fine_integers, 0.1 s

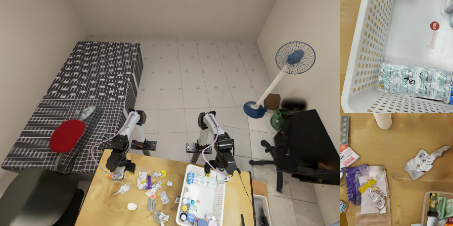R 285 -270 257, 45 1 -89, 3 -100 0, 82. L 274 278 297, 49 1 -87, 1 -100 0, 94. Camera 482 18 1269, -54 -3 -84, -6 100 0
28513,-26996,25724,-30509,-435,-7267,8177,27370,27766,29743,-30359,-185,-7871,9440

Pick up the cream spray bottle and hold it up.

31319,-25773,23980,-29691,-464,-10276,7413,27370,27766,29743,-30359,-185,-7871,9440
